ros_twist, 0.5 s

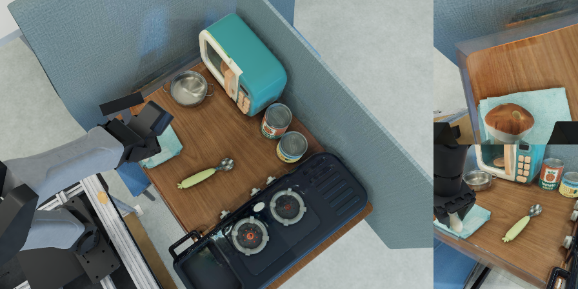R 226 102 26, 11 47 -87, 97 -26 -2, 33. Camera 226 -214 889, 17 24 -95, 81 -59 0

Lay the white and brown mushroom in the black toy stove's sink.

twist: {linear: {x: 0.001, y: 0.001, z: 0.000}, angular: {x: 0.01, y: -0.02, z: 0.01}}
gripper: {position: 0.026}
